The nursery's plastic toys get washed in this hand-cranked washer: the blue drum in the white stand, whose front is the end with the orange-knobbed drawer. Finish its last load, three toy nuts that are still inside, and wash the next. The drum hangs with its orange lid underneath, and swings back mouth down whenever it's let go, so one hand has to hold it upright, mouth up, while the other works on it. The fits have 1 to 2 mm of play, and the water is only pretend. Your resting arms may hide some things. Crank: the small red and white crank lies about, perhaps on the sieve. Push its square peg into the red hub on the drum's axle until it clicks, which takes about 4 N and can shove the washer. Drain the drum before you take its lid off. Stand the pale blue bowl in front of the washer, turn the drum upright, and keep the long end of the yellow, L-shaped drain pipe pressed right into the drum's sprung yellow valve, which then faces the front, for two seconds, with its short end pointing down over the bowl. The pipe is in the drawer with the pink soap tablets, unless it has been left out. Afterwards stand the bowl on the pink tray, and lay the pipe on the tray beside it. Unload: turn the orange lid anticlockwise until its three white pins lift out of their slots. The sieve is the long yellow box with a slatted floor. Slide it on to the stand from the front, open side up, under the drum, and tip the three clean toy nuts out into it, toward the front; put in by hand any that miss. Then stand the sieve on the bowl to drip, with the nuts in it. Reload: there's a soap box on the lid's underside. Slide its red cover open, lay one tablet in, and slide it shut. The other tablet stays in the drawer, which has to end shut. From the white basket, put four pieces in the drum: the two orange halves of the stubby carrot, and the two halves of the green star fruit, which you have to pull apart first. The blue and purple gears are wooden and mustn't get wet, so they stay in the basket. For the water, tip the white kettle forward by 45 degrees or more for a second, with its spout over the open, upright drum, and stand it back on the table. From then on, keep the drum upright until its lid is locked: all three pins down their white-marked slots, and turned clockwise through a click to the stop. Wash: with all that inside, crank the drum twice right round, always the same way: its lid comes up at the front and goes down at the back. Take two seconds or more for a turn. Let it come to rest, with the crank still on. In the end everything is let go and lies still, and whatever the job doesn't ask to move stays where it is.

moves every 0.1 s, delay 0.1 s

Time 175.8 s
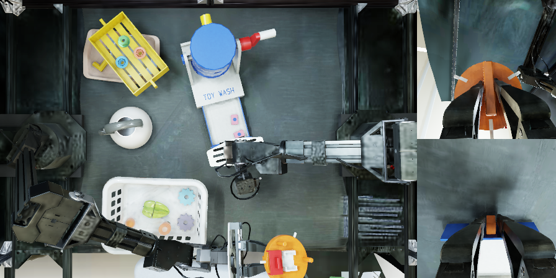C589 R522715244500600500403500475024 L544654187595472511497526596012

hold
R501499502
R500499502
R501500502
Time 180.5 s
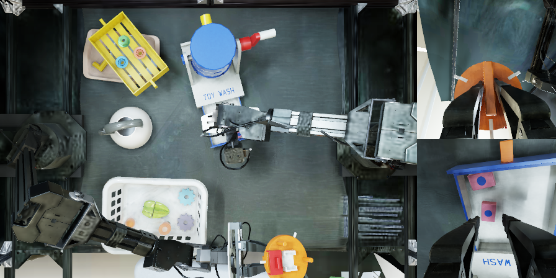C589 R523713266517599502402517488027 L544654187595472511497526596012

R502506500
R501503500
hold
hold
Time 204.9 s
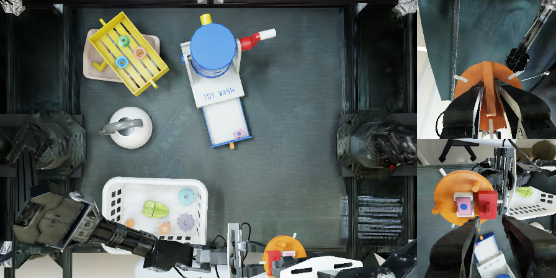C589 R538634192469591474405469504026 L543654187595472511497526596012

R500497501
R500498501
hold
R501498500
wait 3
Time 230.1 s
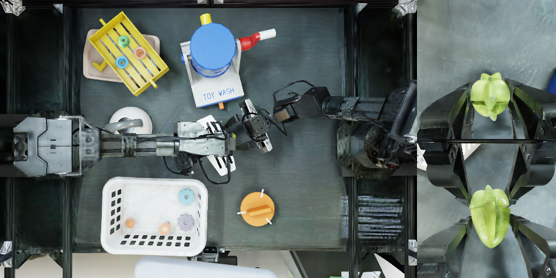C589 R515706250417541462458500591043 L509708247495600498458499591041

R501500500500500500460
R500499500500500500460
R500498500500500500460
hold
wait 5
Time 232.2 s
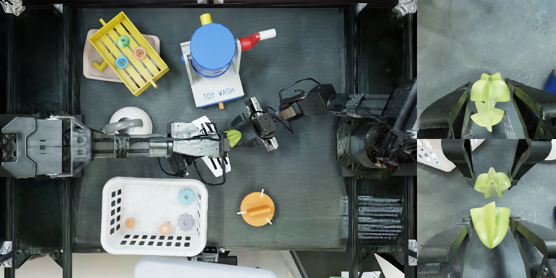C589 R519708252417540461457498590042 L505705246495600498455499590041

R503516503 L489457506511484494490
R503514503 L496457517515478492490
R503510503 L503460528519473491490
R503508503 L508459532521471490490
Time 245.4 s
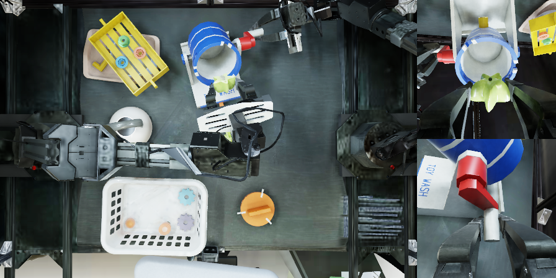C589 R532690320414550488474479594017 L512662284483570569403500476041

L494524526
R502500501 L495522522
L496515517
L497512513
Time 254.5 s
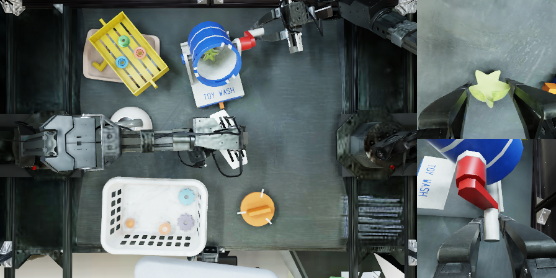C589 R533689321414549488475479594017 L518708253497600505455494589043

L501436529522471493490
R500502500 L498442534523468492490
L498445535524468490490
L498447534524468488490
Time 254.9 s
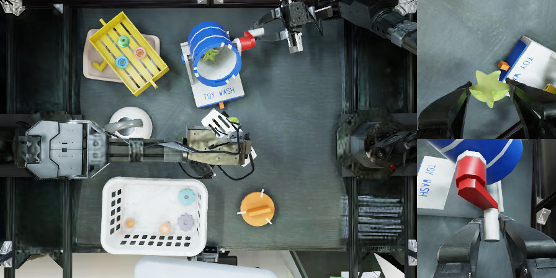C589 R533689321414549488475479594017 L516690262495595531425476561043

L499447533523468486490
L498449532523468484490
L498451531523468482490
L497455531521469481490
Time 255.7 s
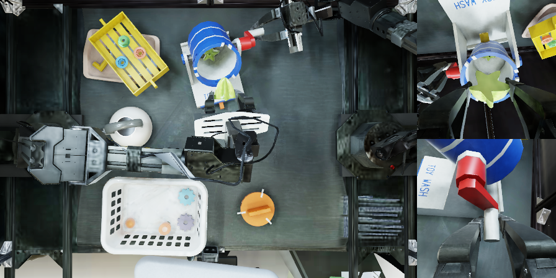C589 R533689321414549488475479594017 L512664279486573567401496484043

L495516540507489496490
L495521536504494499490
L496519531502497500490
L497512523
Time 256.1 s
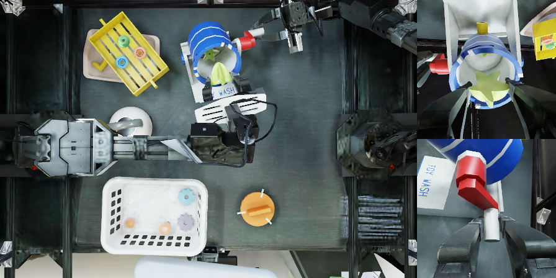C589 R533689321414549488475479594017 L510670289481569569403498475043

L498508519
L499503514
L500498511502499498490
L500496509502499498490
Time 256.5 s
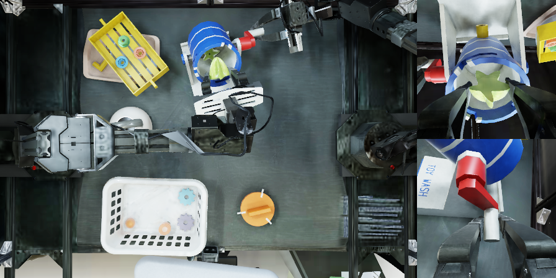C589 R533689321414549488475479594017 L509673292481569569403498475043

L500495508
R500502501 L500494507501499497490
L500495508501499498490
L500494508
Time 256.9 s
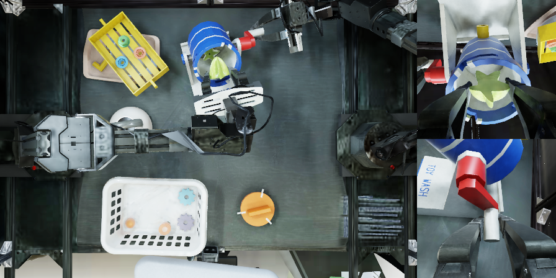C589 R533689321414549488475479594017 L509673293481569570403498475043

L500495504
L500496502
L500497500
L501498500
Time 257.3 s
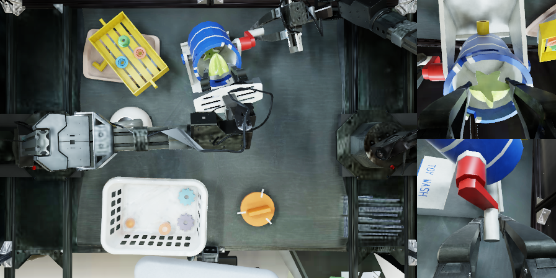C589 R533689321414549488475479594017 L509673294481569570403499474043

hold
R500502501
R500502500
L501499500500500499514
L500501500500500500512
L500500499500500500510
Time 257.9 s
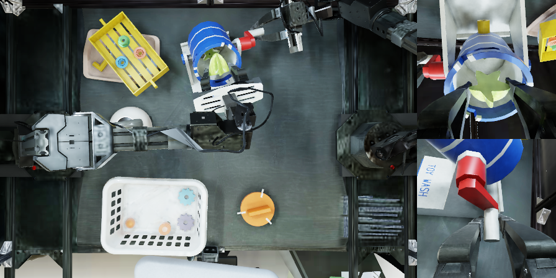C589 R533689321414549488475479594017 L509672294481569570403500474052

hold
hold
R500502501
L502491490
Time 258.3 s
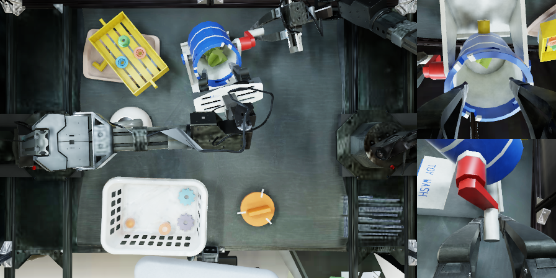C589 R533689321414549488475479594017 L509672294481569570403500474053

L504482481
L505478468497502501500
L506480456494504502500
L495498441487508504500
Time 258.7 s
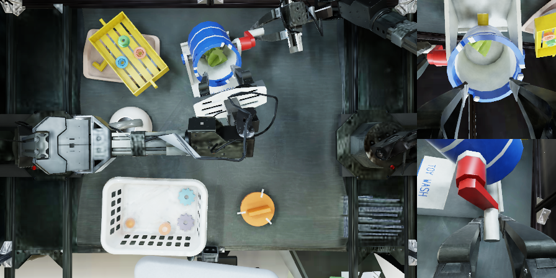C589 R533689321414549488475479594017 L510662286483571568403501475053

L485514432481511505500
L475523424475515505500
L469527421472517505500
R501503499 L466530420469518506495
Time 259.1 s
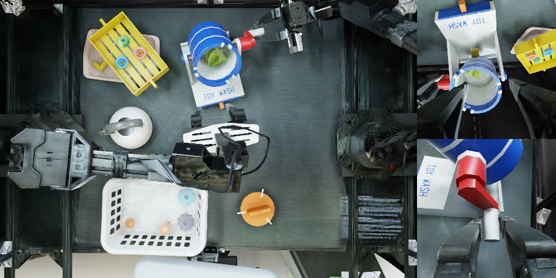C589 R533689321414549488475479594017 L504667262489586549401493491053

R501505496 L465533420468518507495
R504508492 L465533420467519508495
R505511487 L465534420466519508500
R506511482 L464533420467518508500
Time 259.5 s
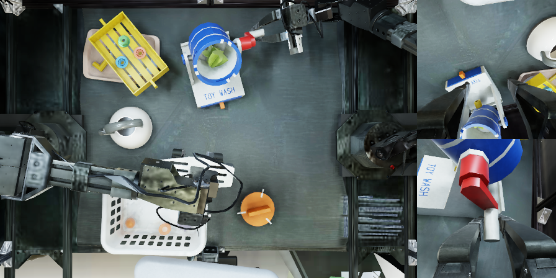C589 R533691319414549488475478594017 L494675236492599515402490517048

R506509480 L464532422469517507500
R505505481 L464532423471516507500
R503502483 L463532422471516507500
R501502488 L466537430475514507500
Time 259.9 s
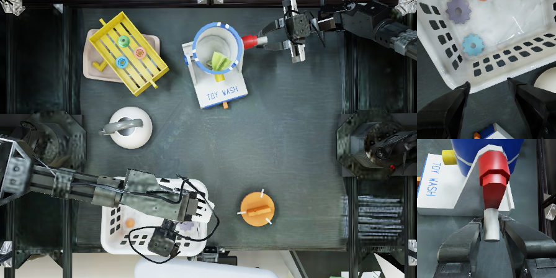C589 R536692315414550490476478595017 L483684210488597481408496540047

R499501491 L469541440479511507500
R498501492 L477539460487506506500
R498502492 L483538476494502506500
R498502492 L488529488498500505500
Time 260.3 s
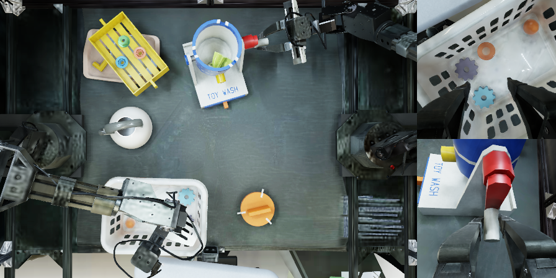C589 R536692315414550490476478595017 L477692195484592465413503549047

R498502493 L491521494499500505500
R498502493 L492515496499500505500
R498501493 L492515497500500505500
R498502493 L492514497500501505500
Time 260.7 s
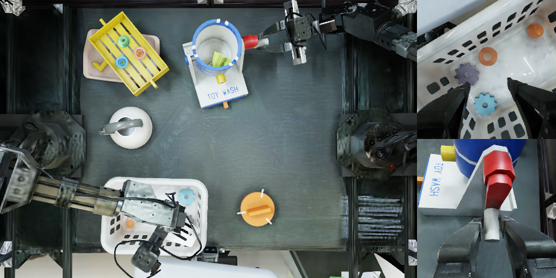C589 R536692315414550490476478595017 L477694194484592464413504549047

R498502493 L491515497500501506500
R498502493 L493510497500500504500
R498502494 L495506497
R498502495 L497503498
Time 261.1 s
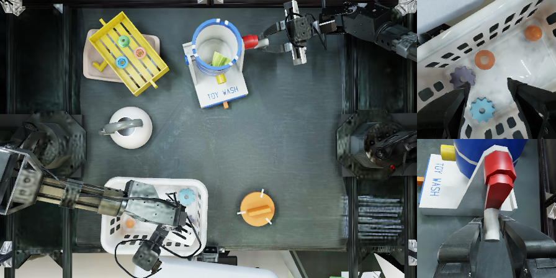C589 R536692315414550490476478595017 L475697193480591464413500549047

R498502495
R498502495
R497501495
R498501495
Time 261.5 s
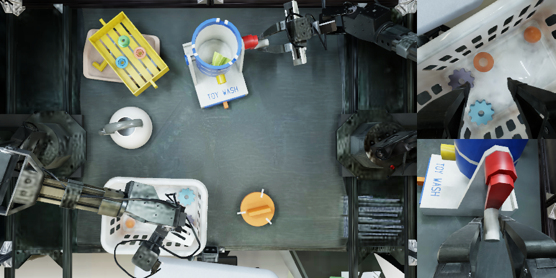C589 R536692314414549490476478595017 L475697193480591465413500549047

R498501496
R498502496
R498501497
R498501497
R499501498
R499502498
R499501498
R499502498
R499501498
R499501498
R499501498
R499501498
hold
R499501498
hold
R499501498
R499501498
R498501498
R499501498
L499504498500495500500
R499501498 L497509494500490500500
L495518488499483500500
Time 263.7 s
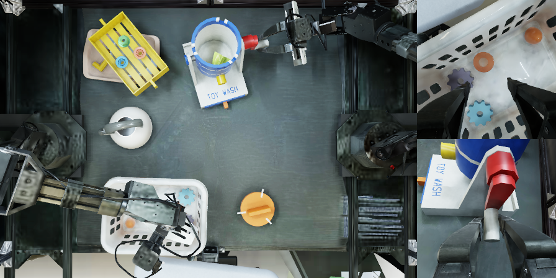C589 R536692314414549489476478595017 L475699193481591464410499543047

R499501498 L494524483499478499500
R499501498 L495526482499485499500
L496525483499493498500
L497520489
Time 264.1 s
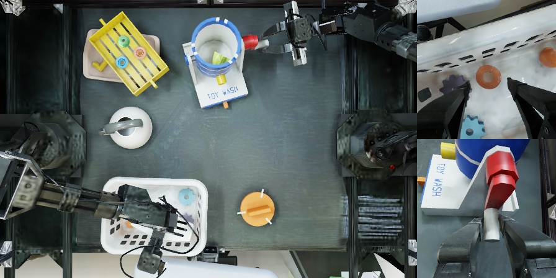C589 R536692314414549489476478595017 L473708187489591460403500526047

R498501499 L498515493
R498501499 L500508497
R499501498 L498505499
R499501498 L499502500
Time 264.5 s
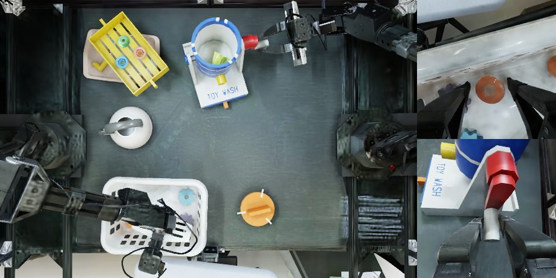C589 R536692314414549489476478595017 L473712186490591460403500524047

R499501498 L500499500
R499501498
R499501498
L500499500500501500460
L501499500500501500460
R499502498 L501499500500501499467
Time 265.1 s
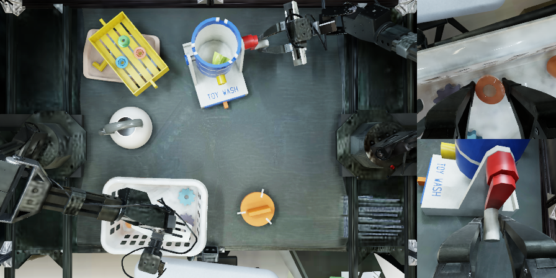C589 R536692314414549489476478595017 L472712186490591460403500524031

L501500500500501500470
L501499500500501500470
L501499500500500499470
R499501498
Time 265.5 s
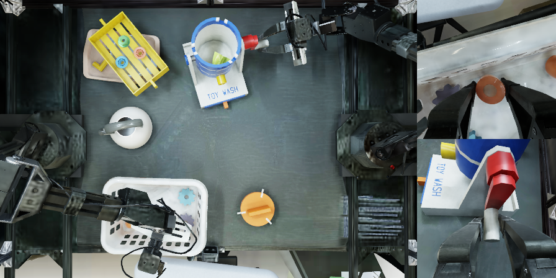C589 R536692314414549489476478595017 L472712186489591460403499525031

R499501498
hold
R499501498
hold
hold
R499501498
hold
hold
R499501498
R499501498
hold
R499501498
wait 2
R499501498
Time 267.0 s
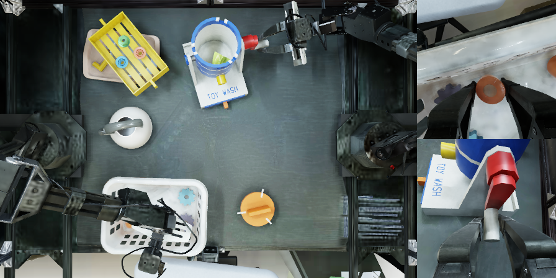C589 R536692314414549489476478595017 L473712186490591460403500524031

R499501498 L500491502
L501481504
L503463509500498499490
L507447513499496497490
L515436527499489495490
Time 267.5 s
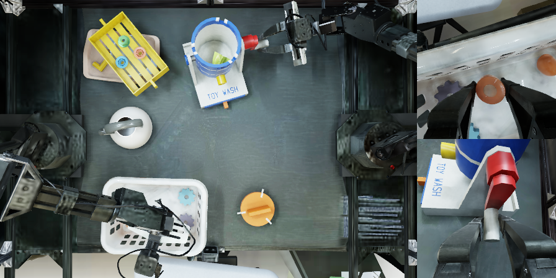C589 R536692314414549489476478595017 L471703188490591461403500524031

L520433540499482494490
R499501498 L524432550500476495490
L524434554501474496490
L524438557503472497490
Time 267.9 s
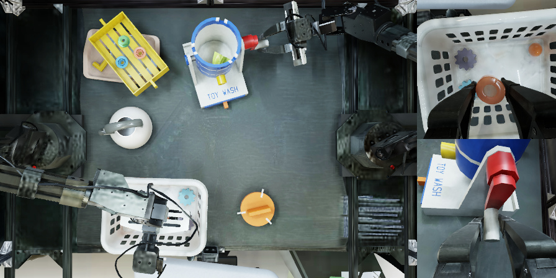C589 R536692314414549489476478595017 L477681203504592461400504499031

L525440560503470498490
L527447565504468500490
L528455571504465502490
L529465575505463505490
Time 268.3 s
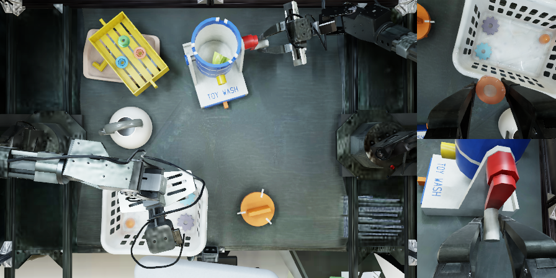C589 R536692314414549489476478595017 L484663224517594469408503461031

R499501498 L530474579505462507490
L530482580505462509490
R498501499 L530485582505461509490
R499501498 L530486582505461507490
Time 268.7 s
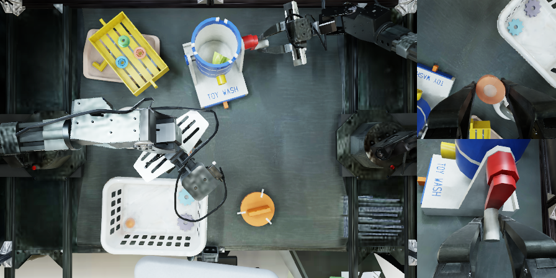C589 R536692314414549489476478595017 L493655250518597483436499423031

L529486583505462505490
L528486583505462502490
R499501498 L528486583505463500490
L528488583505464496490
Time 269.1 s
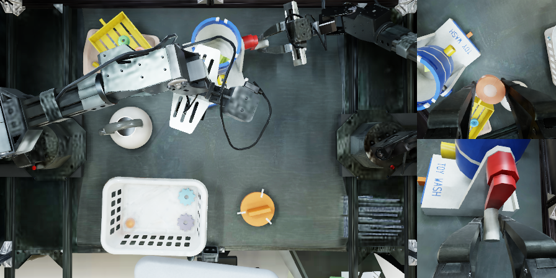C589 R536692314414549489476478595017 L503650278518598497478501403031

L527490582505465494490
L522498572505471493490
L516506560504476494490
L510512537503486496490
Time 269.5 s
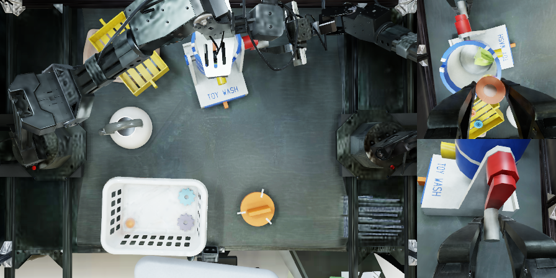C589 R536692314414549489476478595017 L511650302523597509514506401031

R499501498 L504516520502493499490
R499501499 L501510508501497499490
L498497504
L497489503502498498490
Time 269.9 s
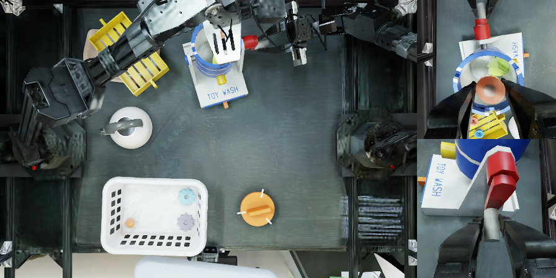C589 R536692314414549489476478595017 L512657306521597510519506402031

L498489502
L498489503
L499488503502499497490
L499492502
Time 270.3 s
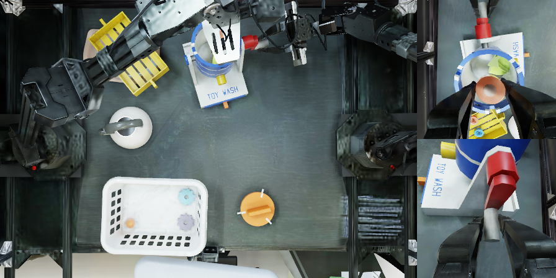C589 R536692314414549489476478595017 L512656307522597511520507402031

L499494502
L499497500
R499501499
hold
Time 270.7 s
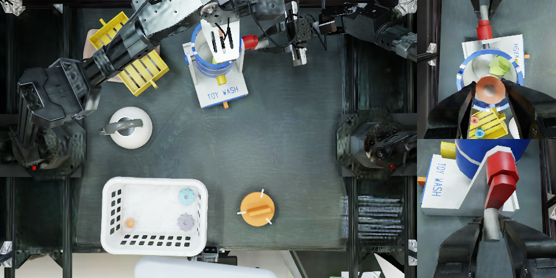C589 R536692314414549489476478595017 L512654307523597512520508402031

R499501498
R499501498
L500509502
L500516501
L499524502499499499490
L498528502
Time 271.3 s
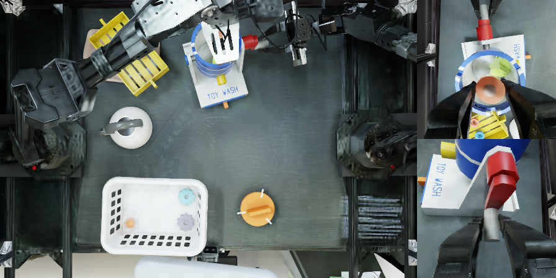C589 R536692314414549489476478595017 L512658307523596512521508402031

L498528502
L498526503
L498520501
L498515500
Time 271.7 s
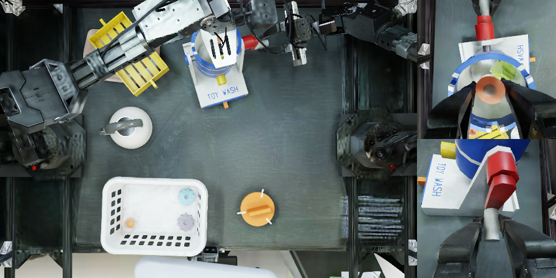C589 R536692314414549489476478595017 L512667307523596512521507403031

L498509501
L499504501
L498501501
L498502501
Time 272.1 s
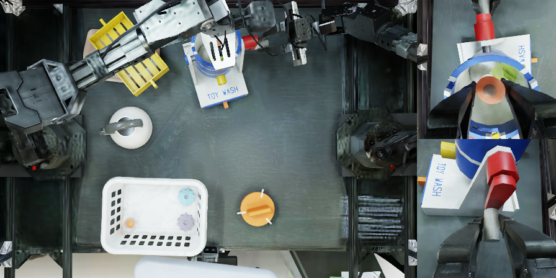C589 R536692314414549489476478595017 L512669307524596512521507403031

L498502500
L498502500
R499501498
hold
hold
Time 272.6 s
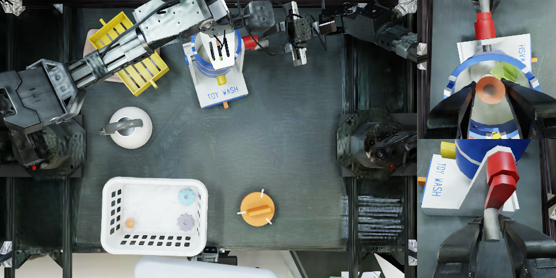C589 R536692314414549489476478595017 L511669308523597512522507403031

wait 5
R499502499
hold
hold
hold
hold
L501500500500500500514
L501501500500500500509
L501501501500500500507
hold
hold
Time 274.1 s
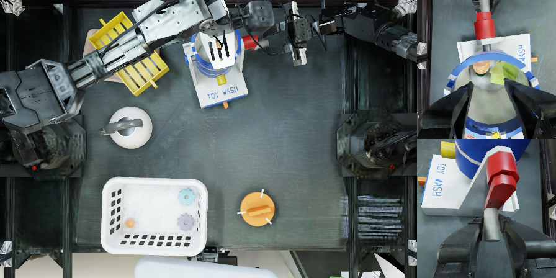C589 R536692314414549489476478595017 L511669307523597512522507403039

hold
hold
hold
L500489501
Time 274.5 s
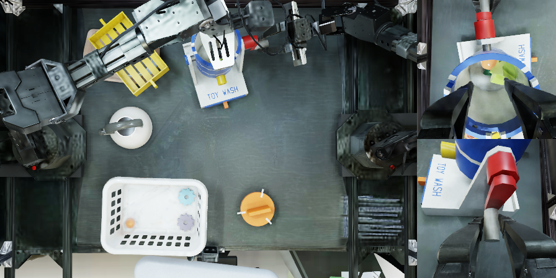C589 R536692314414549489476478595017 L511669307523597512522507403039

L500476500
L498465497500503501500
L496461494499505501500
L488472475497514501500
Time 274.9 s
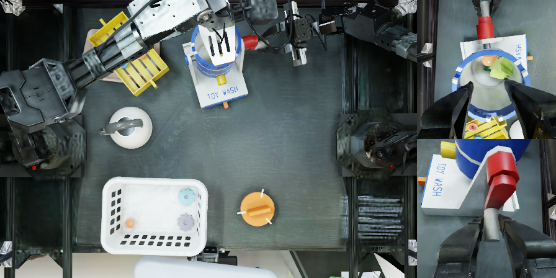C589 R536692314414549489476478595017 L511657307525596511520506402039

L481484458496522500500
R499501498 L472495441495530499500
L467501428494536498500
L466507422493540498500
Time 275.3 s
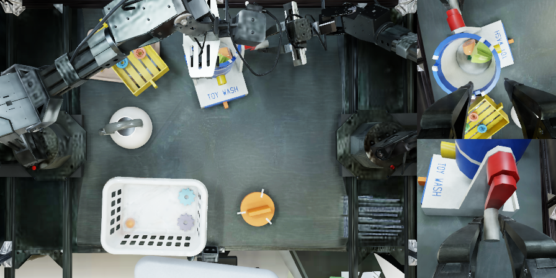C589 R536692314414549489476478595017 L502653291527596498488501401039

L465512424492542499500
L465515427492542500500
L465516428492542500500
L465516429492542500500
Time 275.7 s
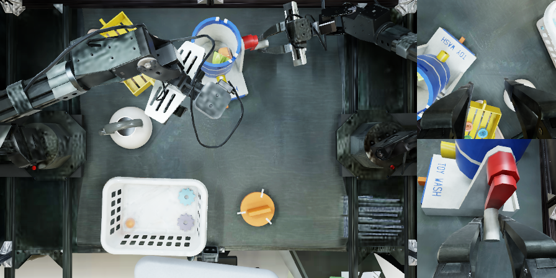C589 R536692314414549489476478595017 L491655266523595477440496420039

L466515430491542500500
L465517432491542501500
L464520433492542502500
L465525433492543501500
